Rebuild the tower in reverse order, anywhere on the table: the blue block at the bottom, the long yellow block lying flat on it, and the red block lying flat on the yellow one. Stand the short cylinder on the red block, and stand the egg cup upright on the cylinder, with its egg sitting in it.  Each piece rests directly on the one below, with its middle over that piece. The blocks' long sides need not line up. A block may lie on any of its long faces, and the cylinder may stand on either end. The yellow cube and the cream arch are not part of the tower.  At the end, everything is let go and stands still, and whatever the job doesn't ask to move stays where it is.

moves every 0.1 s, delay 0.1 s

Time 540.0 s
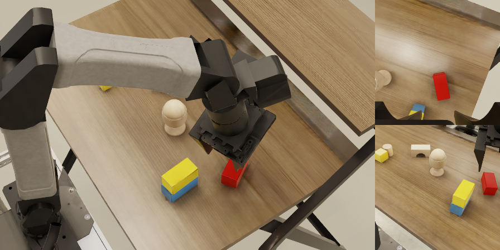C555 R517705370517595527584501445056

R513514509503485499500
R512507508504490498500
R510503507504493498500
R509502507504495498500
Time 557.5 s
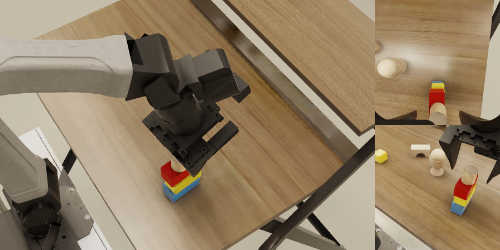C555 R497695365526594522563501423074

R497456512
R492450523500501501500
R482483541499502503500
R475517551498505506500
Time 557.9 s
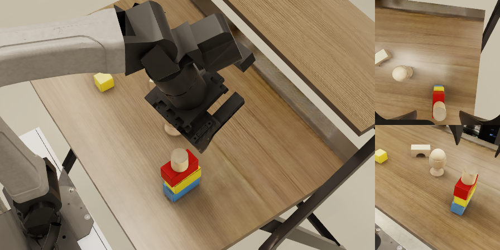C555 R500680374531591527567499426074

R473544553496507507500
R481552552497510504500
R494542543498512499500
R502531536500512496500
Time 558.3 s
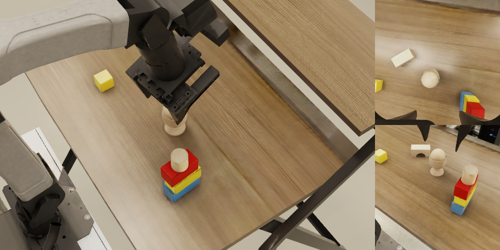C555 R488694392520595524569503428074

R508516521501511495500
R509509509500509495500
R507506501499508497500
R504506498498506498500
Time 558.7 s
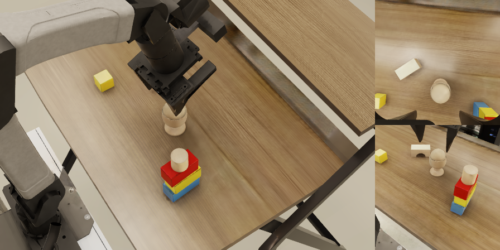C555 R490696397524594525565503424074

R502506497498505499500
R502506497498504499500
R501505497498503499500
R500504498
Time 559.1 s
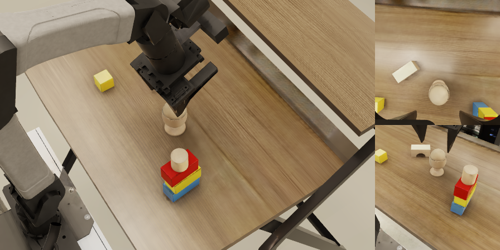C555 R491697397527594523562501422074

R499502499
hold
hold
hold
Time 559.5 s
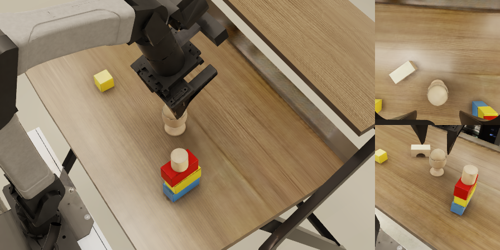C555 R491698397527594521561500421074

hold
R503511503
R506522505
R508529506
R510528507
R512522509
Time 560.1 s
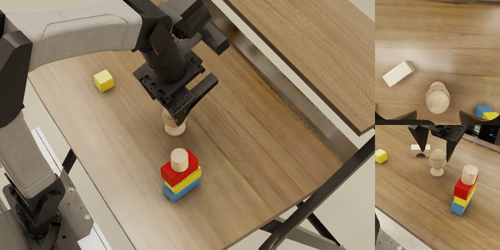C555 R491707397525595519561500421074

R513517510503499497500
R510510508503499497500
R507504505
R505500503
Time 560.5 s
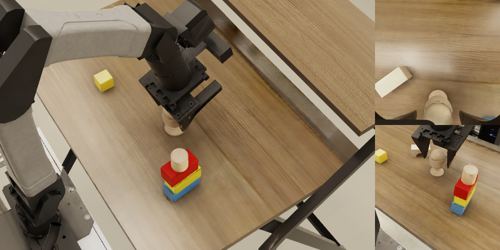C555 R493711399527594521561500421074

R504499502
R503500501
R502500500
hold
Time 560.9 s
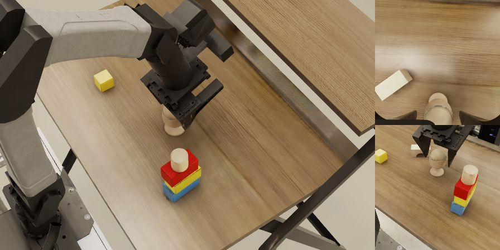C555 R494711400528594522561500421074

hold
hold
R500500500500499501460
R500500500499500500460
R500500500500500500460
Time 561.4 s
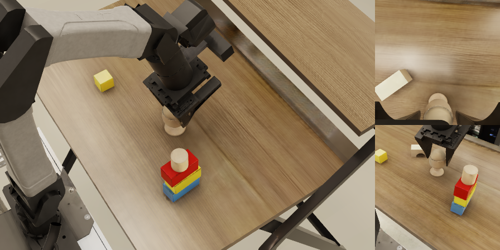C555 R494711400527594522562500421045

R500499500500500500460
R500499500500500500460
R500499500500500500460
R500492500
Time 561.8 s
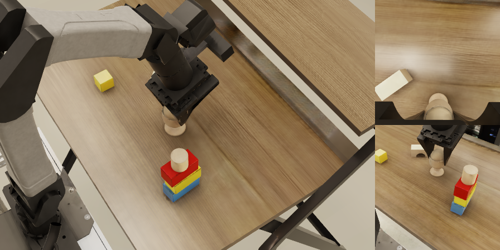C555 R494711400527594522562500421045

R500485500
R500469497
R501453494
R502439484
R501432473
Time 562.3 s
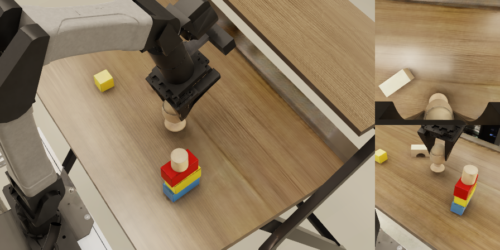C555 R495705400527594521562500422045

R497433459
R493437453500498501490
R490445447500496503490
R488450445500495503490
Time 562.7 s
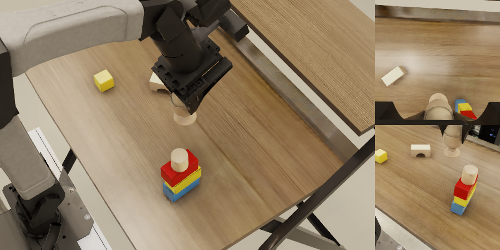C555 R499685386530593520559498419045

R488458444501495503490
R487463444501494502490
R487480458502493502490
R487494472502493501490
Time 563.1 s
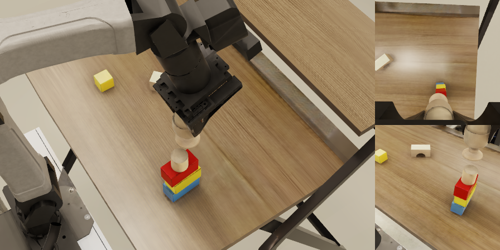C555 R500677369528594519558499419045

R487498489502493500490
R488499499503494500490
R490496502503496499490
R492494502503498499490
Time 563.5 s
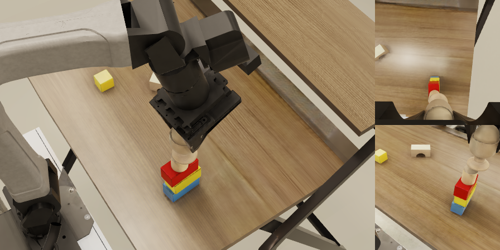C555 R499678364526594520562499422045

R492494501503499499490
R492494501503499499490
R492495501
R494497500
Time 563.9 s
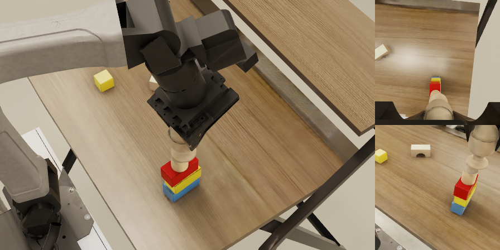C555 R498677365527594522563500423045

R496500500
R498502500
R499502500
hold
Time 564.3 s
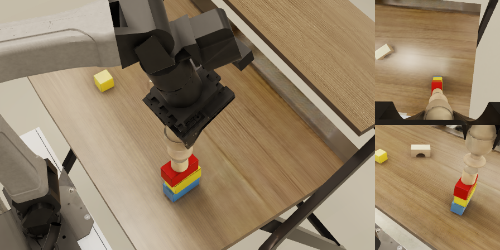C555 R497676365527593523563501423045

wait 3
R500505501
R500509501
R501510502
R504507502
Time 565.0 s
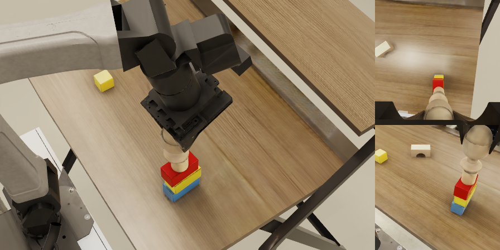C555 R495679364523595522563503423045

R508503503501501496490
R509502503501501495490
R510499503501501494490
R509498503501500494490
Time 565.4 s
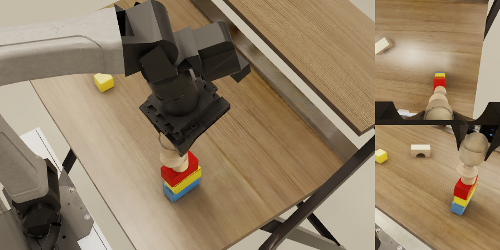C555 R495681364522595522563503423045

R509497503501501494490
R509497503501501495490
R509497503501501495490
R509496503501501495490
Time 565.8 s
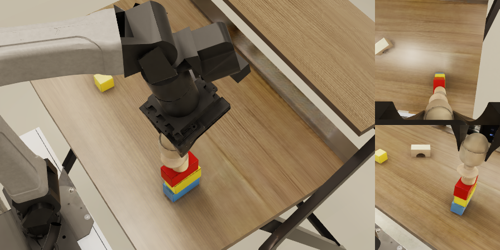C555 R495681364523595522563503423045

R507497502500501496490
R505497501500501497490
R502498500
R501498500
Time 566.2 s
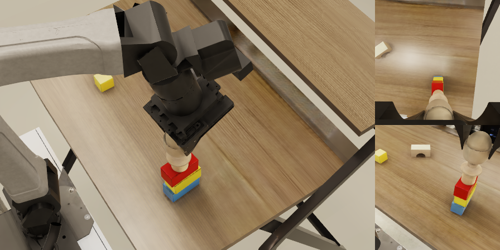C555 R497681365526594523563501422045

hold
hold
hold
hold
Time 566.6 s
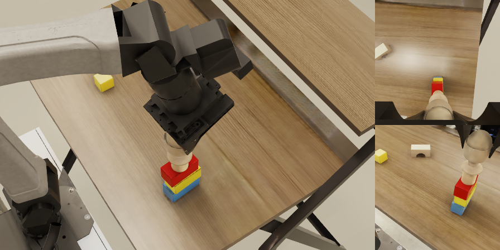C555 R497680365527594523563501422045

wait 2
R500500499500500500531
R500500499500500500531
R500500500500500500530
R499500500500500500510
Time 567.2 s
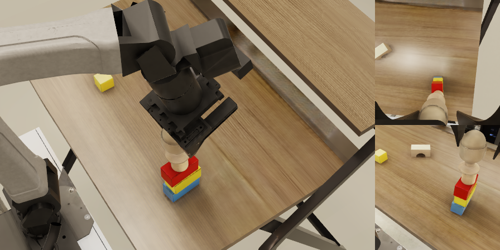C555 R497680365527594523563501422070

hold
hold
hold
R500500500
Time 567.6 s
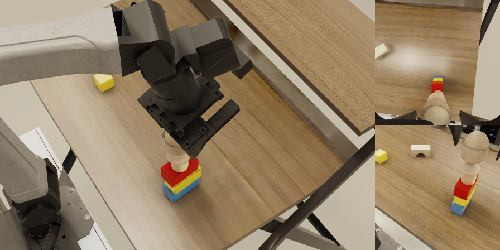C555 R497680365527594523563501422075

hold
R497489497
R494478495
R489464491
R486454489
R483458487
R480465487499499504500
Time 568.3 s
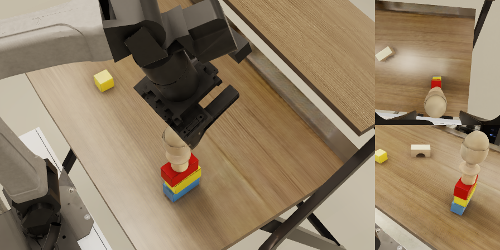C555 R497670364531592523562499422075

R482481491498498506500
R485493494499498507500
R490501496499498506500
R493502497499498505500
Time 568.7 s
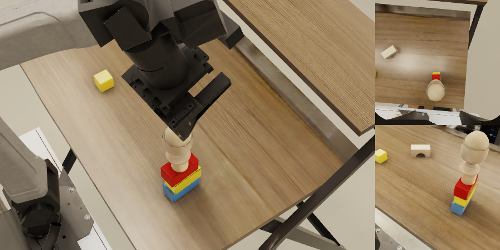C555 R493662362531592523562499421075

R496501497499498504500
R497501497500498504500
R498501498500498503500
hold
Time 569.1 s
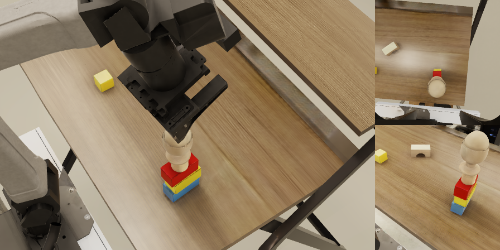C555 R492662361528593522562499422075

R501501502
R501500502
R501500502
R501500502
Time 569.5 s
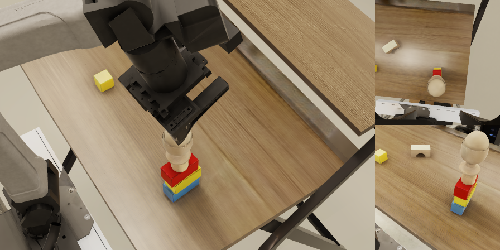C555 R492663361526594522563500423075

hold
hold
hold
hold
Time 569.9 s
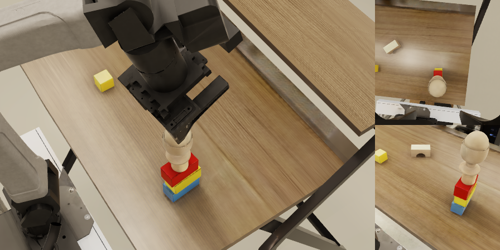C555 R492663361526594523564501423075

hold
hold
hold
hold
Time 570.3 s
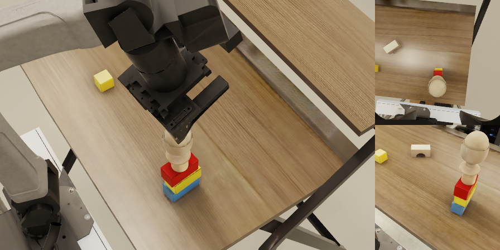C555 R492663361526594523564501423075

hold
hold
hold
hold
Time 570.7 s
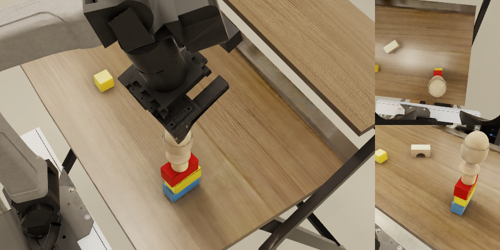C555 R492663361526594523564501423075

hold
hold
hold
hold
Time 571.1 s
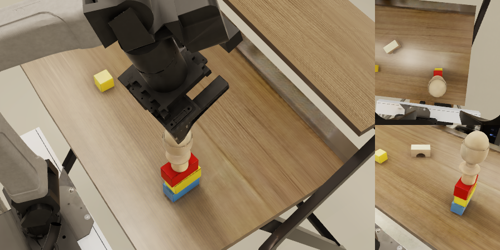C555 R492663361526594523564501423075

done
